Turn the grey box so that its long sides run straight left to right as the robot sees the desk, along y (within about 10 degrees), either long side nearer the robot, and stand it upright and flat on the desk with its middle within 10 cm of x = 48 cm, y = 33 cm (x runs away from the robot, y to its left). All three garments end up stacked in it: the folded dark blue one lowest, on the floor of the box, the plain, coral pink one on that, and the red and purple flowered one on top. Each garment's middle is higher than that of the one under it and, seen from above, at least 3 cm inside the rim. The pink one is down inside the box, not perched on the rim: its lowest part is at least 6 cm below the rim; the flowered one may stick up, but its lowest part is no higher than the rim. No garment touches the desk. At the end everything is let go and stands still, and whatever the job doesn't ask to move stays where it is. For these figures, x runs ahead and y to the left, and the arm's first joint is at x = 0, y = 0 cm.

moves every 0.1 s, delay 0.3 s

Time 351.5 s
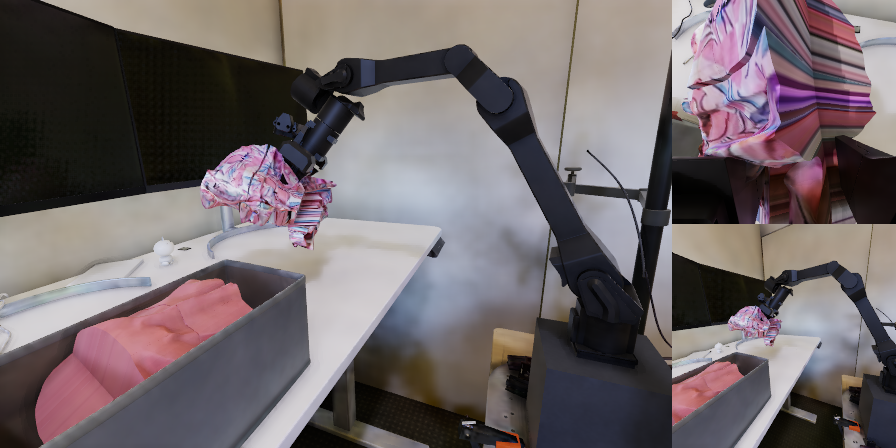C514 R472524412436577502510506599041

R498491487501496502490
R499494491500497502490
R498495490501497502490
R498495489501496502490
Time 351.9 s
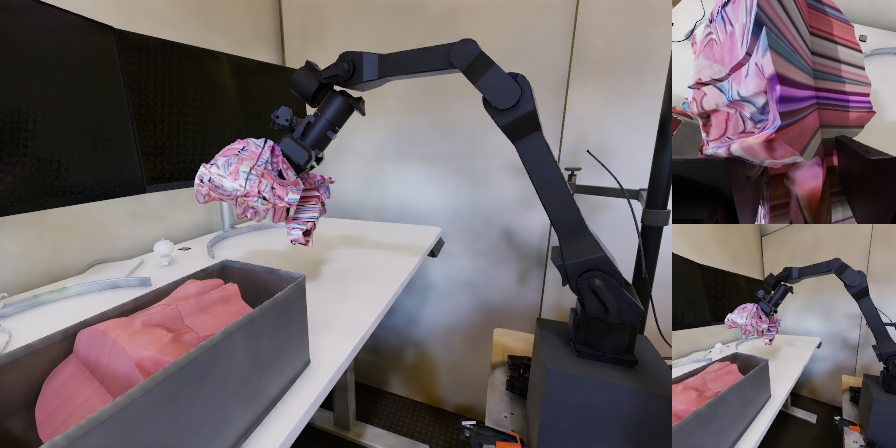C514 R472522408434575500505505600041

R497492486501496502490
R498493486501496502490
R499495490501497501490
R498496490501497501490
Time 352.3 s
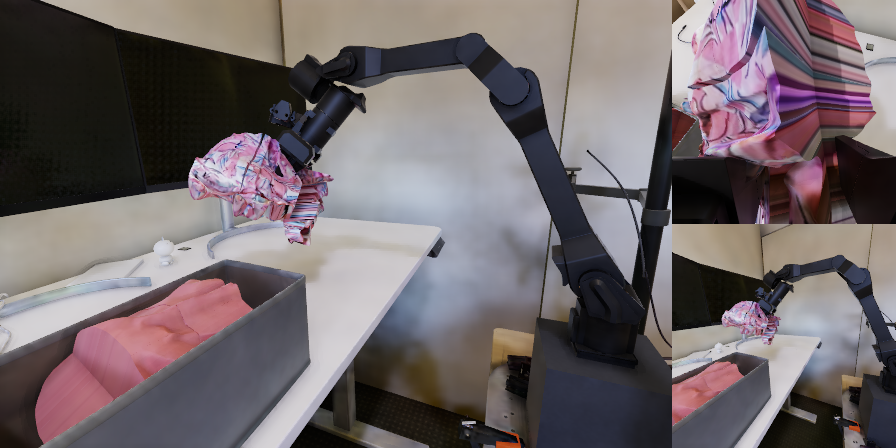C514 R471520404432574497500504600041

R497495487501496502490
R498495486501495502490
R497495485502495502490
R498496489502496502490
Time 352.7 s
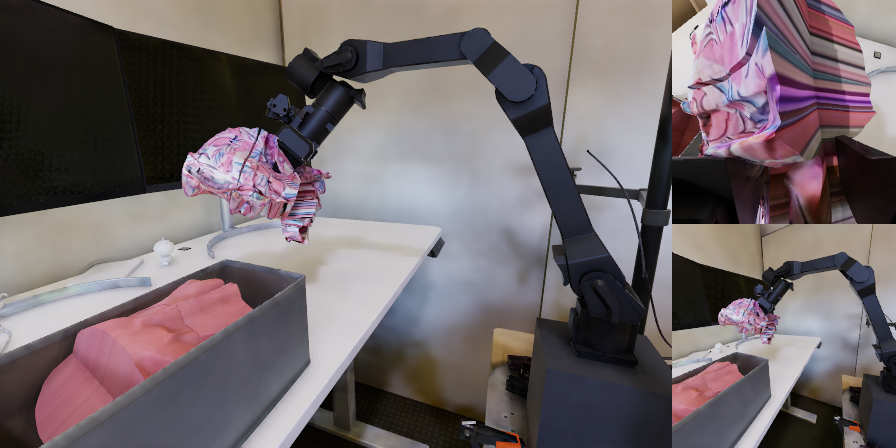C514 R470518399431572495496502600041

R498496489501496502490
R498496487501496501490
R497496486502496501490
R497496485502495502490
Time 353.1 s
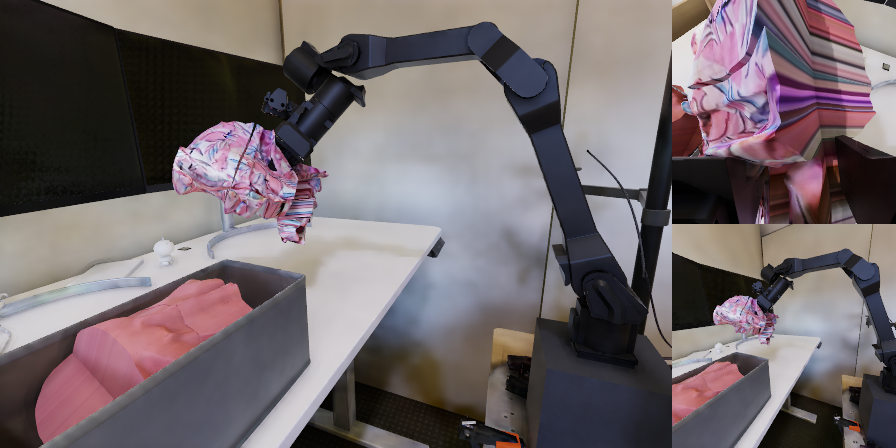C514 R469516394430571492489500599041

R498497489501496502490
R498496489501496502490
R498497486502496501490
R497497485502495501490
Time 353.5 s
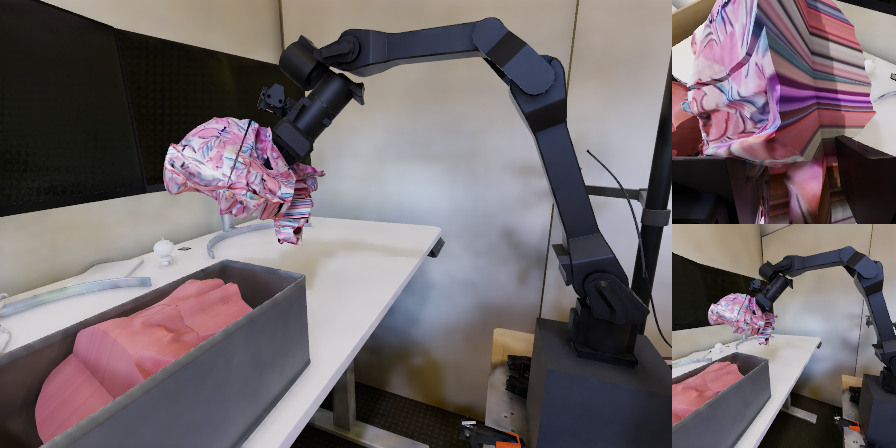C514 R468515389429570489483498599041

R497497485502495502490
R498496490501496502490
R498497489501496502490
R497497486502495502490
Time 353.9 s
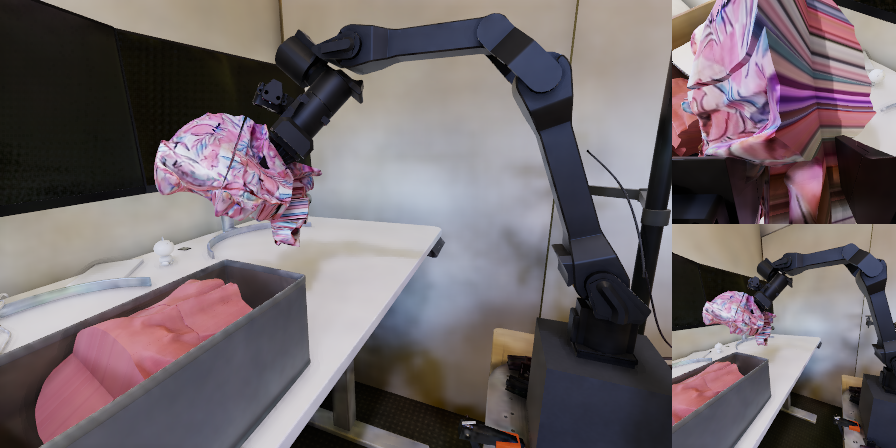C514 R467514384429569486477496597041

R497499484502495501490
R497498485502495501490
R499498490502496501490
R499498490502496502490
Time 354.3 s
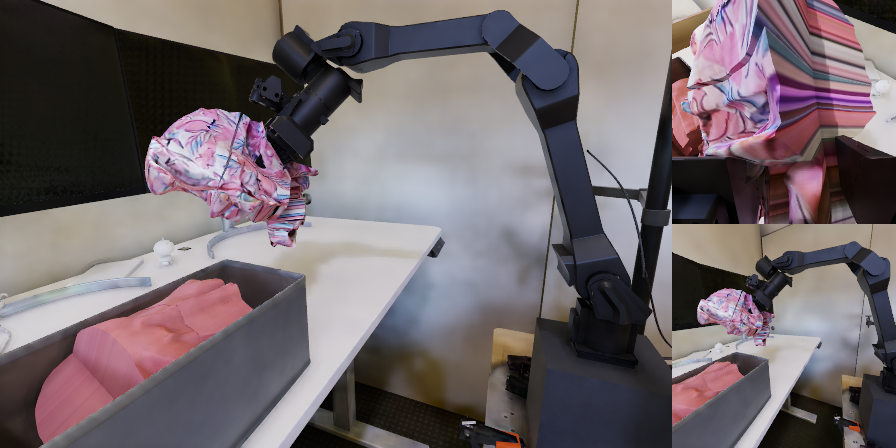C514 R466513379428567483471493596041

R498498487502495502490
R497498485502495502490
R497498485502494502490
R498498489501496501490
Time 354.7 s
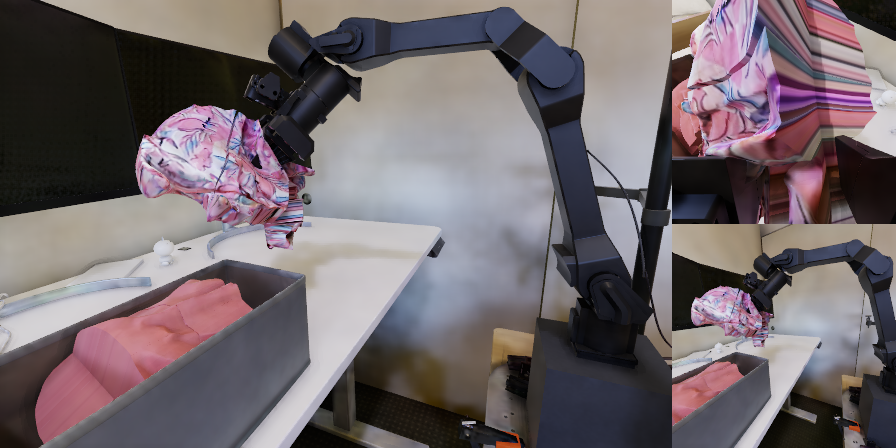C514 R466513374428567481466490594041

R498498489502496501490
R497499488502496502490
R497499485502495502490
R497499485502494502490
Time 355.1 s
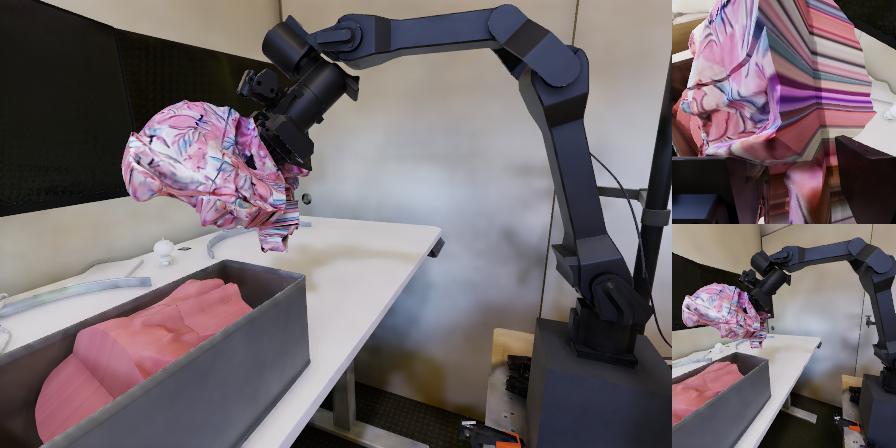C514 R465513369428566477460487591041

R498499490502496501490
R498499490502496501490
R498499487502495501490
R497499485502495501490
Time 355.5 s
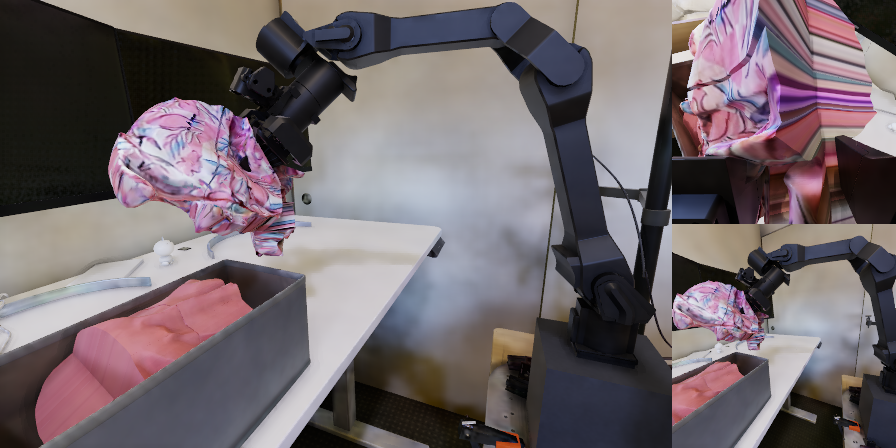C514 R464513364428565474454484587041

R497499485502494502490
R498499490502496501490
R498501490502496501490
R497500487503495501490
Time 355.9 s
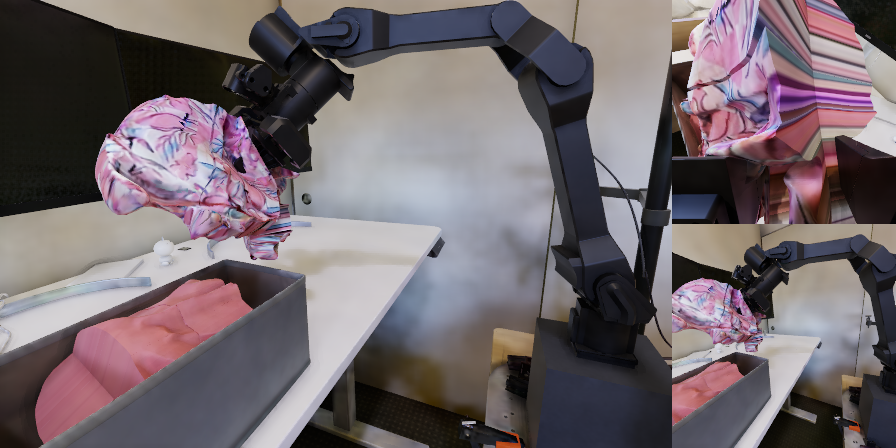C514 R463513358429565471448481584041

R497501485503495501490
R497500485503495501490
R498500490501496501490
R498500491502496501490
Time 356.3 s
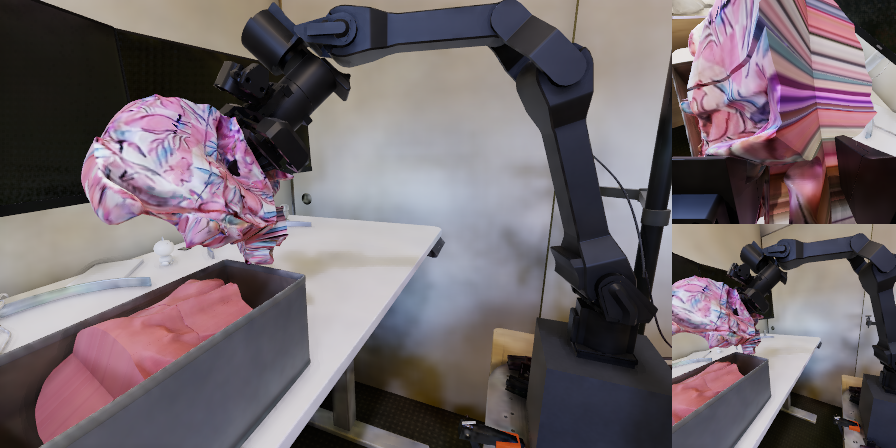C514 R462513354431565468443478579041

R497501489502495501490
R496501485503495501490
R497502485503495501490
R498501489502496501490
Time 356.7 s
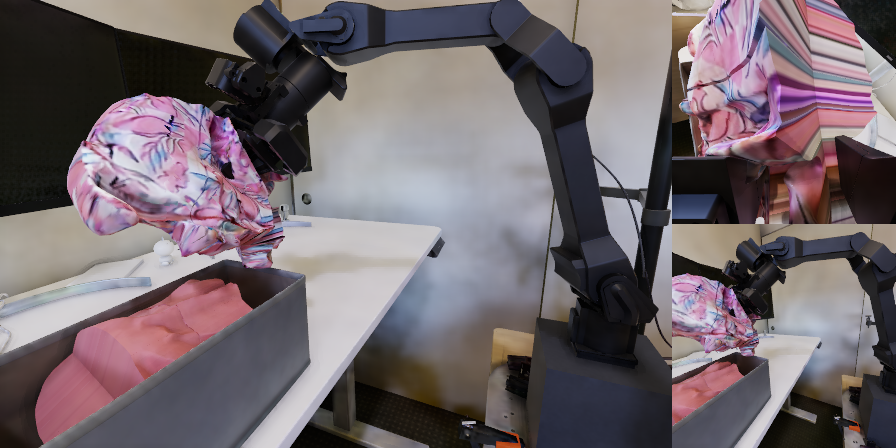C514 R461513349432565466439475575041

R498501490502496500490
R497501489502496500490
R497501487503495501490
R497501489502496501490
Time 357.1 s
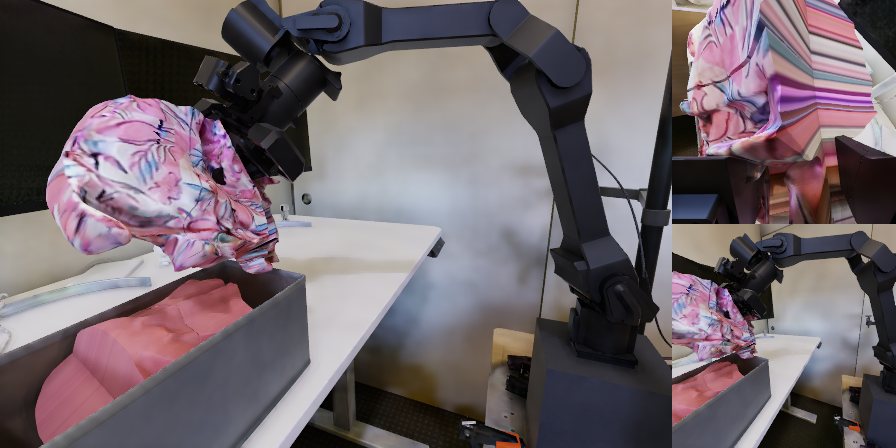C514 R460514344433565464434472570041

R498501492502497500490
R498500492502497501490
R498500492502497501490
R498501493
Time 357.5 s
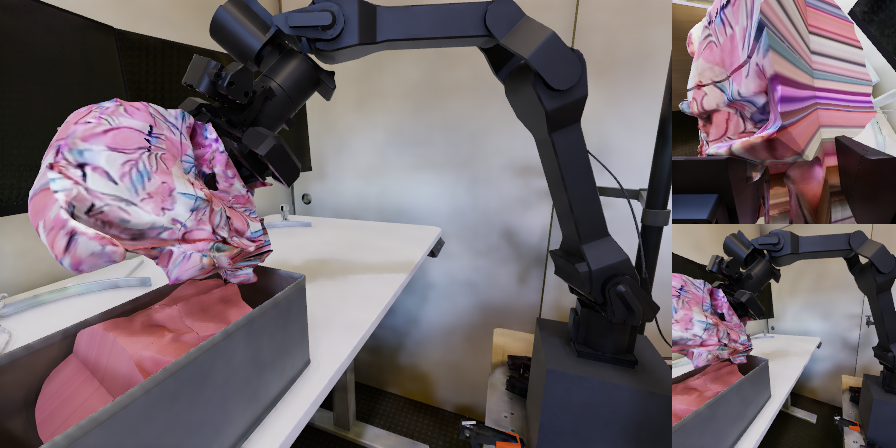C514 R459515340436566462430470565041

R498501493501498500490
R499500494501498500490
R499500495501498501490
R499500496
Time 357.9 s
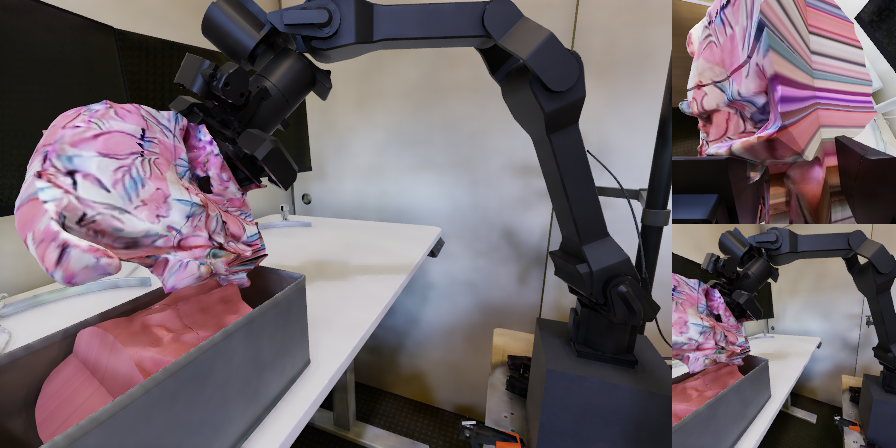C514 R458515337436567461428468562041

R499500496501498500490
R499500496
R499500495501498500490
R499501495
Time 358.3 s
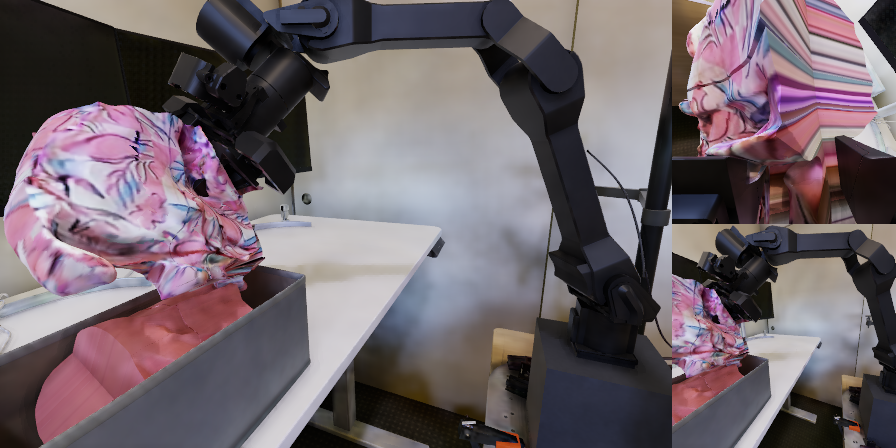C514 R458516335437567460427467560041

R499500496501499501490
R499501496501498501490
R499500497
R499499497
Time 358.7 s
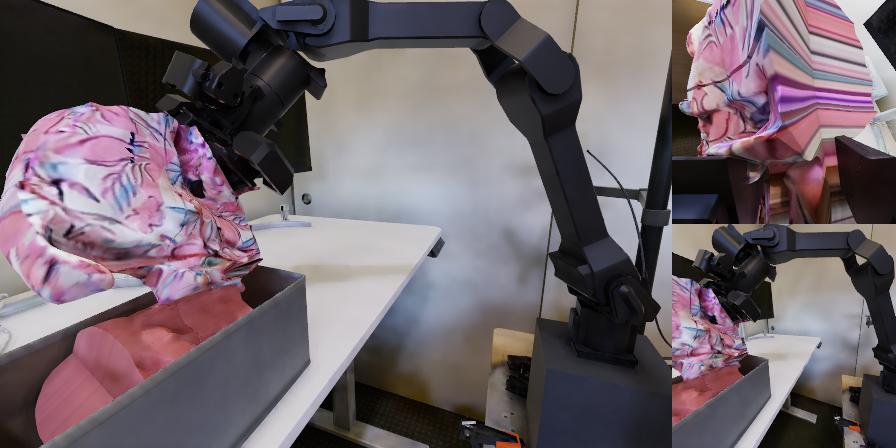C514 R458516333438567459426466558041

R499500496501499500490
R499500495
R499500497
hold
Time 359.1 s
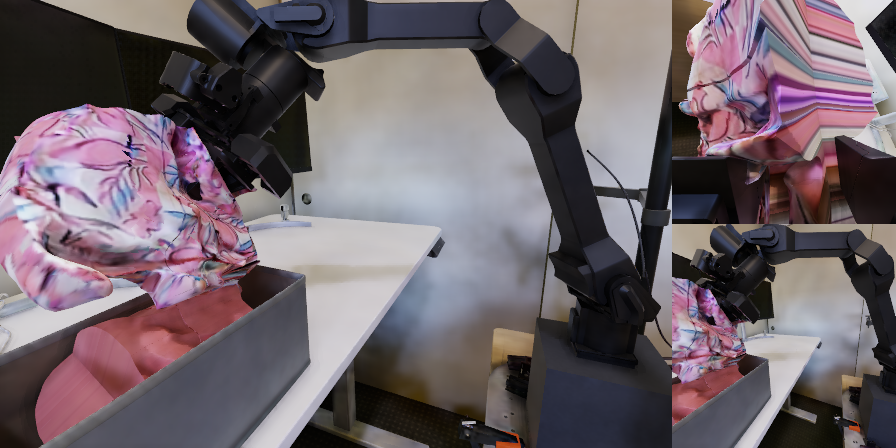C514 R457516332438567459425465556041

hold
hold
hold
R500504499501499499490
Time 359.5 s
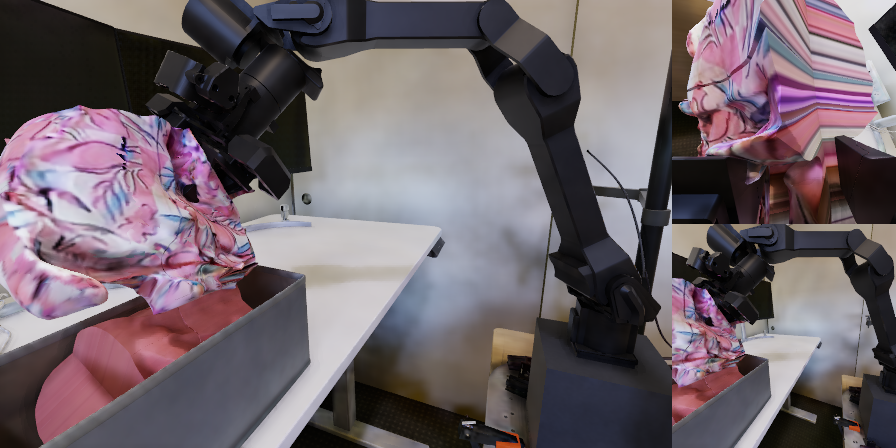C514 R457516331439568459424465555041

R500508498501498497490
R500512496501498495490
R499513496501498495490
R499511496502498496490
R499510497502498496490
R500509498501498497490
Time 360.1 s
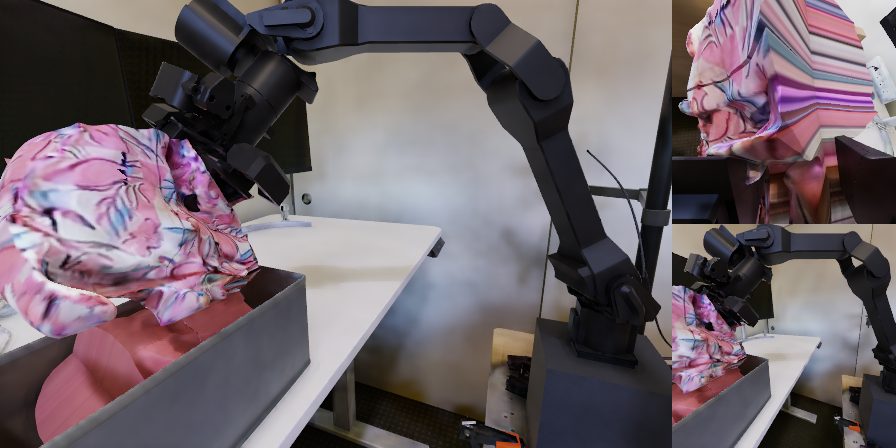C514 R457520330443571459422468553041

R500510498501498497490
R500511498501499496490
R499510498501500496490
R500511499501499496490
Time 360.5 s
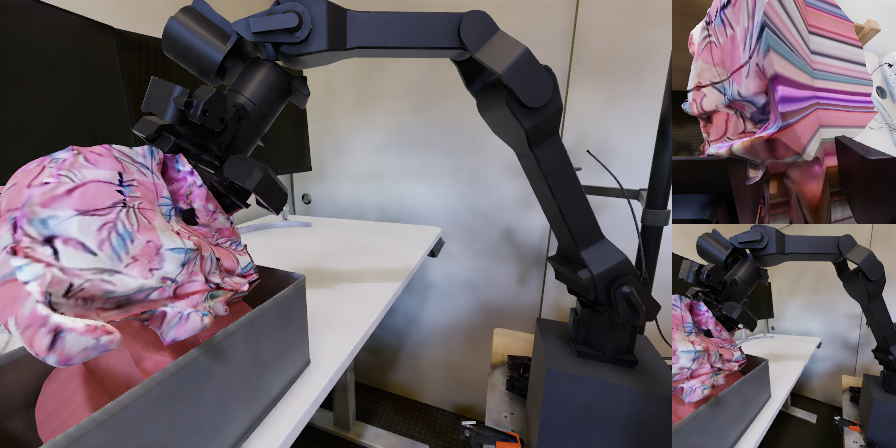C514 R457523329447574458419470550041

R500512499501499496490
R500513500501499496490
R500513501501500496490
R500514501501500496490
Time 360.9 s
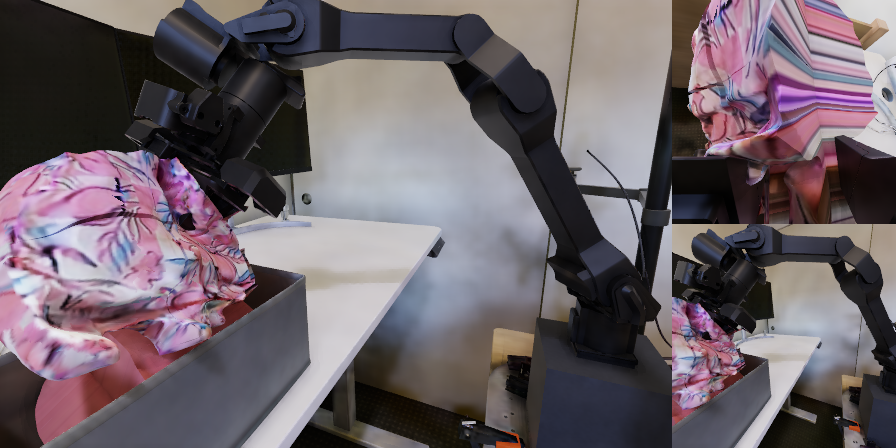C514 R457524327449575458417471547041

R500515500501500495490
R500515501501500495490
R500514501501500496490
R500515501501500496490
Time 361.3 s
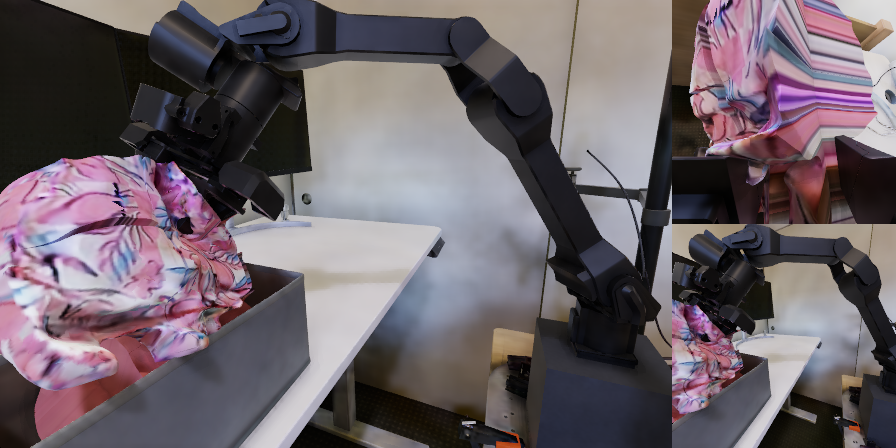C514 R457525326451576457416471546041

R500516502501501495490
R500516501501500495490
R501516501501500495490
R501516502501500494490
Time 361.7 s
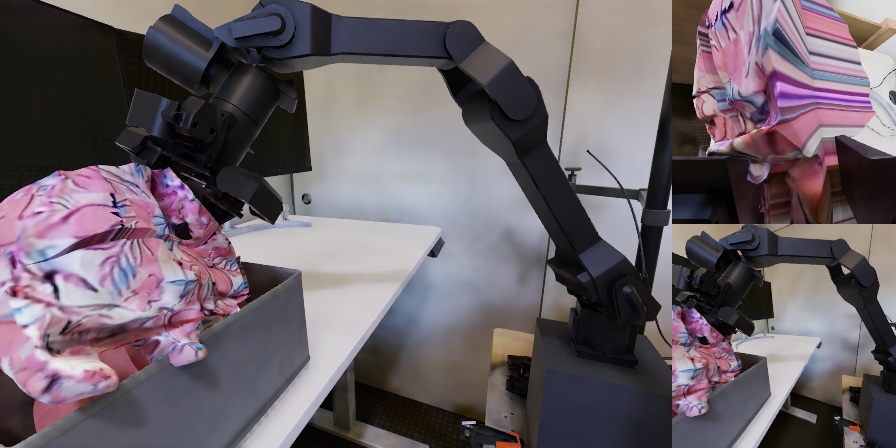C514 R456526326452577457415472544041

R501516502501501494490
R501515502501501495490
R500514503501501496490
R501513503501501496490
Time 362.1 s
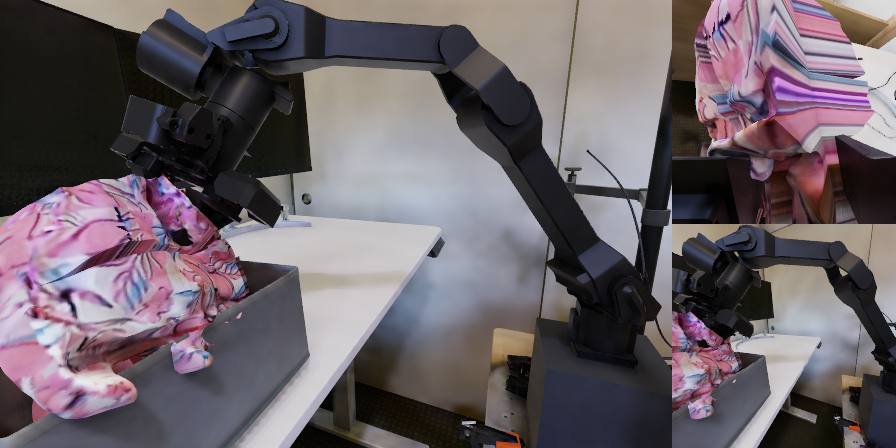C514 R456527325454578457414473543041

R501513503500501496490
R501512504500501496490
R500510502500501497490
R500496498
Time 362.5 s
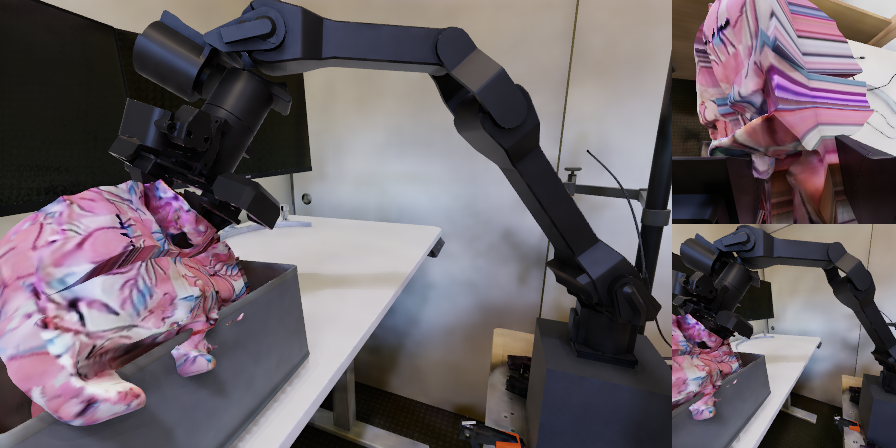C514 R456529325456579458413474543041

R501498498
hold
hold
hold
